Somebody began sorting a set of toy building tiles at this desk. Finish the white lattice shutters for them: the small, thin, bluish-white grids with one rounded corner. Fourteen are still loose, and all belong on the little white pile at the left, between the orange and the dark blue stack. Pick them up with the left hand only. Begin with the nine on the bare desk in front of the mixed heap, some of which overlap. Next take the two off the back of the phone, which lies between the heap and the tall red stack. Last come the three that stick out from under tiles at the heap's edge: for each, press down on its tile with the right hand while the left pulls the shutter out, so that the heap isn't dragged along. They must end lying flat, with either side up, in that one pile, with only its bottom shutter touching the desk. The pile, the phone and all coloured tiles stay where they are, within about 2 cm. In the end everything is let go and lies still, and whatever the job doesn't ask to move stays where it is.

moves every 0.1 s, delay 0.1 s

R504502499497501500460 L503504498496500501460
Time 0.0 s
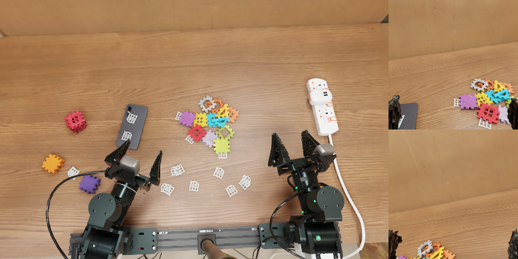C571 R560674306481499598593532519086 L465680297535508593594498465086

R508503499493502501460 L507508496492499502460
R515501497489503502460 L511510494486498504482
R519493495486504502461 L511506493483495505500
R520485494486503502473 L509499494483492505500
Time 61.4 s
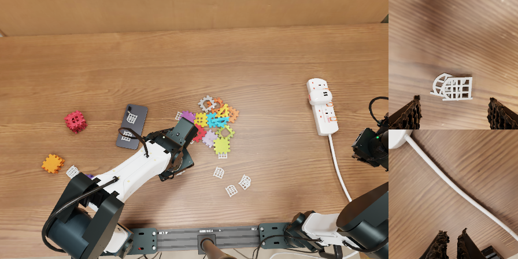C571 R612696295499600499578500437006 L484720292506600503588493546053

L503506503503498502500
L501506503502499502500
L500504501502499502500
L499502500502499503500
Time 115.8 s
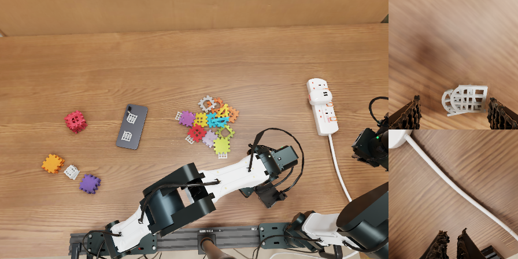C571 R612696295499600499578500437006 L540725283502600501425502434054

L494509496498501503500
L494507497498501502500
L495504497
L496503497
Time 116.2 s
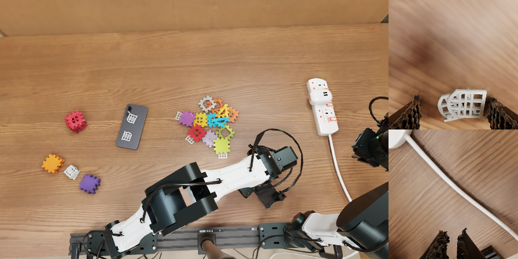C571 R612696295499600499578500437006 L539727283501600500425501434054

L495504497
L495503497
L495504497
L495503498
L495503498
L495503498
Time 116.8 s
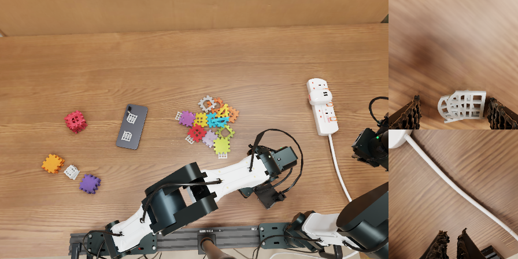C571 R612696295499600499578500437006 L539727282501600499424500435054

L496503499
L498501500
hold
hold
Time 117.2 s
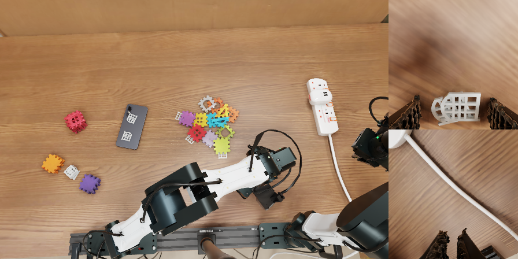C571 R612696295499600499578500437006 L538727282500600498424499435054

L499500500500500501474
L500500500500500500474
L500500500500500500487
hold
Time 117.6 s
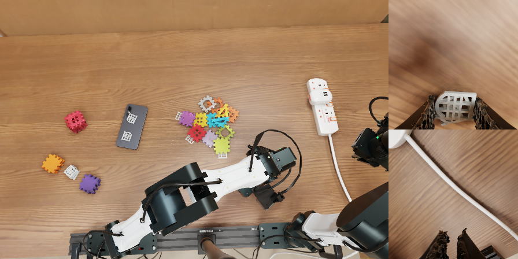C571 R612696295499600499578500437006 L538727282500600498424499435031

hold
hold
L499500500500500501507
L500500500
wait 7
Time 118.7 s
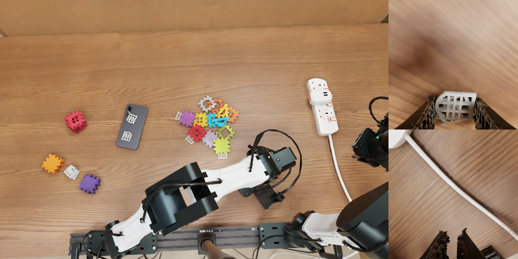C571 R612696295499600499578500437006 L538727282500600498424499435031

hold
hold
L503493502502500498505
L504486503502500496500
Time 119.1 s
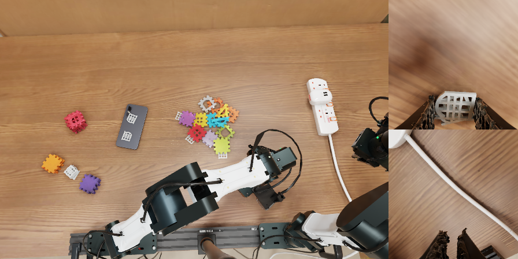C571 R612696295499600499578500437006 L538727282500600498424498435031

L506479504503499494500
L508471504504500492500
L501465509504498493500
L494459514504497493500
L483461519504495494500
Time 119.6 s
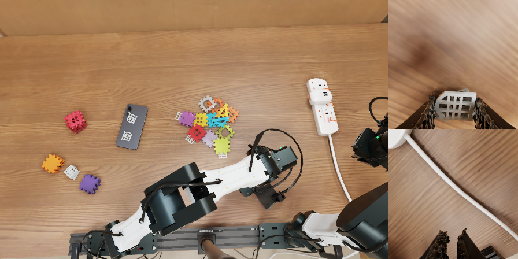C571 R612696295499600499578500437006 L539725282501600499424500435031

L473466526503492495500
L464474527502491497500
L461480525502491498500
L460483522502491498500
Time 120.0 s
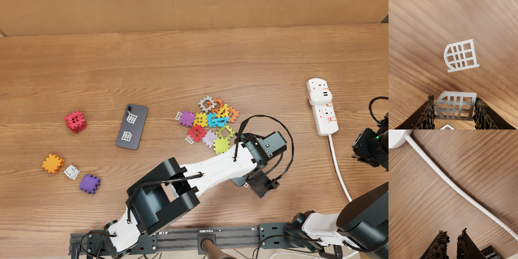C571 R612696295499600499578500437006 L531719290504600501430503428031

L460484521502490498500
L461485521502489497500
L462486521503489497500
L461486519503489497500
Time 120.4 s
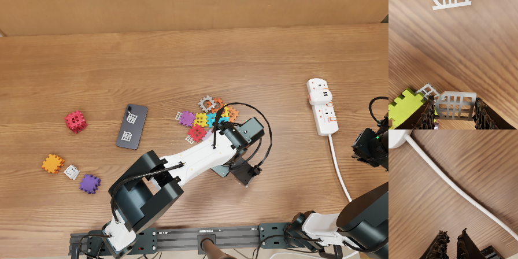C571 R612696295499600499578500437006 L518718296502600500439501420031

L461486518503488497500
L461487518503487497500
L461487517503486497500
L460488516503486498500
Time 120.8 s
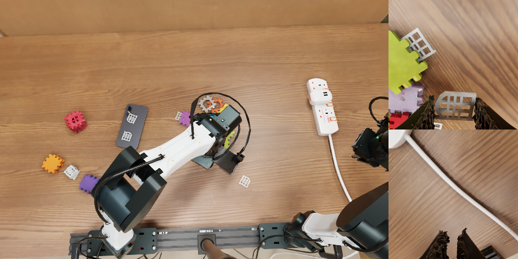C571 R612696295499600499578500437006 L506717302502600500451501413031

L459488514503485498500
L459489513503484498500
L458489512504483498500
L458489511504482498500
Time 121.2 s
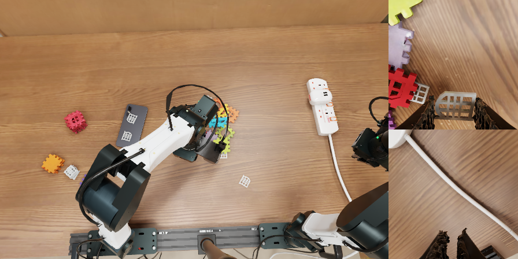C571 R612696295499600499578500437006 L492717306501600499465500406031

L458489509504481498500
L458490508503481499500
L457491507503481499500
L456491504503481499500
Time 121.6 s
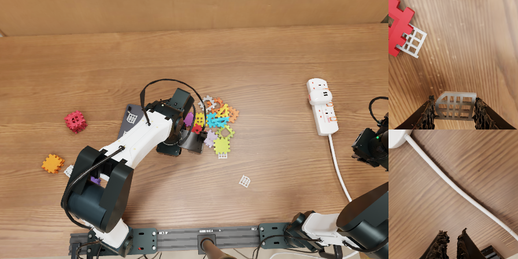C571 R612696295499600499578500437006 L479717309501600499483500401031

L456491502503480499500
L457490501504480499500
L457491500503480500500
L457492498503480500500
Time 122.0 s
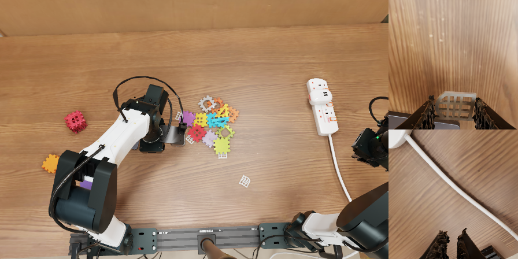C571 R612696295499600499578500437006 L465716310501600499504499400031

L457492496503480500500
L456492493503481500500
L457492493503481500500
L457492491503481500500
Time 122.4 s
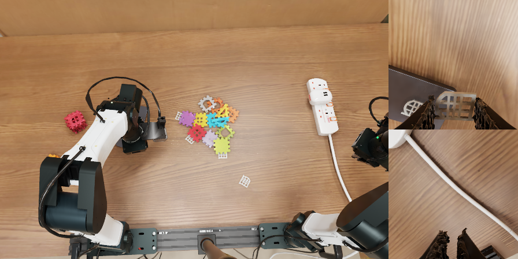C571 R612696295499600499578500437006 L451716310501600499524499403031

L458493489503482500500
L459493487503482501500
L460493487502483501500
L460493485502484501500
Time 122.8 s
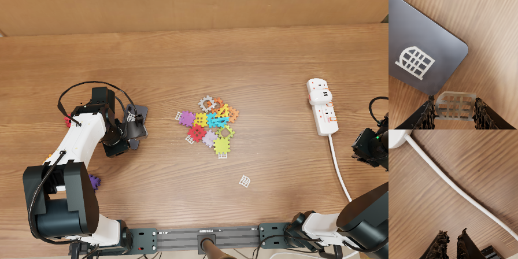C571 R612696295499600499578500437006 L437716307501600499543498409031

L460493483502484501500
L461493481502485501500
L462493481502486501500
L462494479502488501500
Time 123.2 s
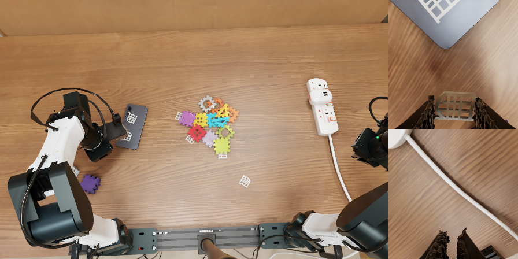C571 R612696295499600499578500437006 L424716304501600499559498419031

L463494478502489501500
L465494476502490501500
L466494476502491501500
L468496476501492501500
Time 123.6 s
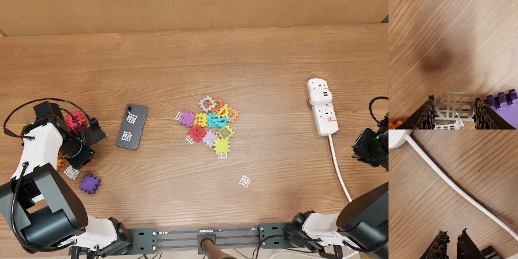C571 R612696295499600499578500437006 L411716298501600499571499429031

L472497478501494501500
L479497482501496501500
L483500485501497501500
L486503488
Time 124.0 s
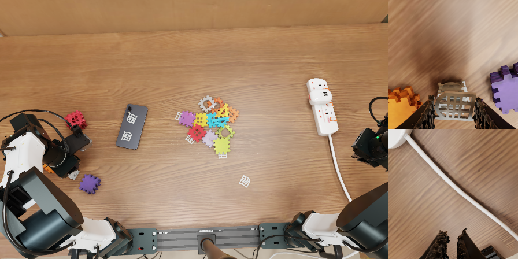C571 R612696295499600499578500437006 L402716292501600499576499436031

L489505488501498500500
L492505491
L497506493
L501508494
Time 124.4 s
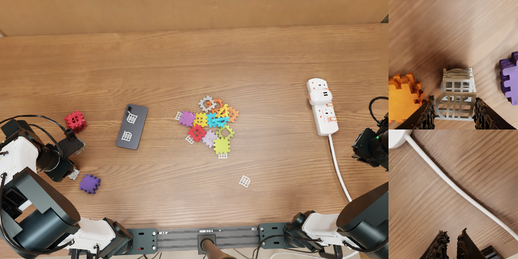C571 R612696295499600499578500437006 L398717289501600500578499437031

L502510494
L503509493
L503508494
L503508494
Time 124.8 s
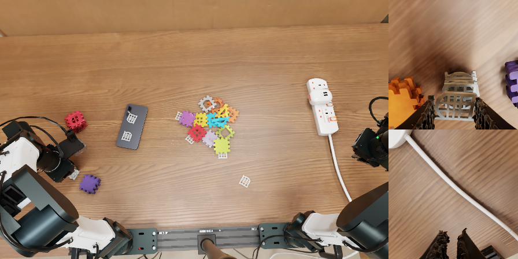C571 R612696295499600499578500437006 L397719289501600500578499437031

L503506494
L503504493
L503502494
L503502494
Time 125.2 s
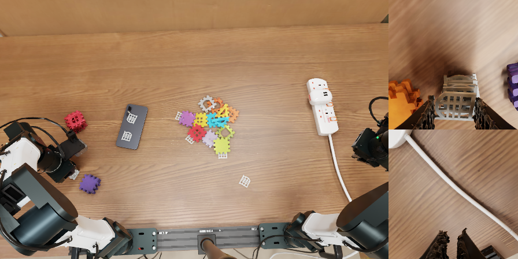C571 R612696295499600499578500437006 L397720289501600500578499437031

L503502494
L503502494
L502500496
L500497499
L499496501
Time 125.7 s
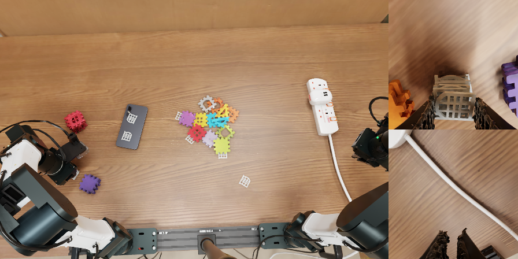C571 R612696295499600499578500437006 L398722288502600499578497437031

L499496502
L499496502
L500497501
hold
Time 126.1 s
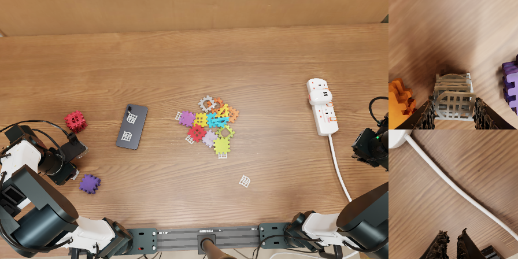C571 R612696295499600499578500437006 L398721288502600500578499437031

hold
hold
hold
L500500500500500500517
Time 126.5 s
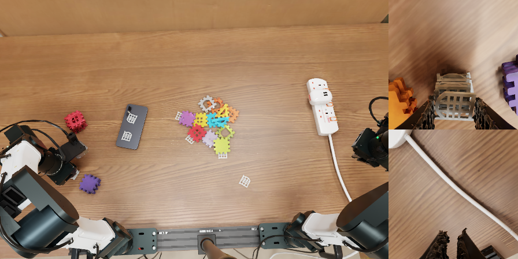C571 R612696295499600499578500437006 L398721288502600500578499437031

L500500500500500500517
L500500500500500500509
hold
hold
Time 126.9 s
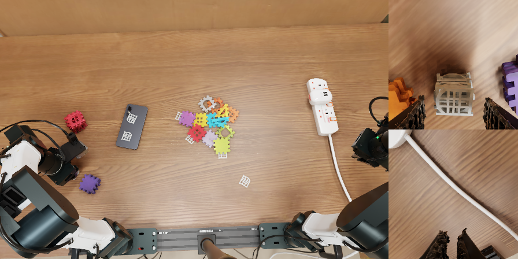C571 R612696295499600499578500437006 L398721288502600500578499437046

hold
L499496502501500501500
L497491503503500503500
L496486504504500504500
L496484505505500505500
L507487502503500503500
L519489500
